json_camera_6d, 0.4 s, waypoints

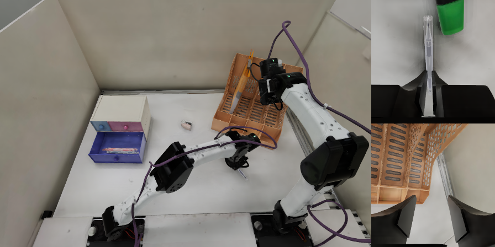R 381 -99 760, 52 -8 85, 84 -11 -52, 54. L 233 195 839, 13 37 92, 83 -55 10, 10. Camera 795, 0 -62 -78
{"right": {"position": [0.381, -0.099, 0.760], "rotation": [-0.141, -0.990, -0.012, 0.844, -0.114, -0.525], "gripper": 0.054}, "left": {"position": [0.233, 0.195, 0.839], "rotation": [-0.540, -0.751, 0.380, 0.832, -0.546, 0.102], "gripper": 0.010}}

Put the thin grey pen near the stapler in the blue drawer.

{"right": {"position": [0.381, -0.099, 0.760], "rotation": [-0.141, -0.990, -0.012, 0.844, -0.114, -0.525], "gripper": 0.055}, "left": {"position": [0.206, 0.171, 0.809], "rotation": [-0.537, -0.754, 0.377, 0.840, -0.517, 0.163], "gripper": 0.000}}
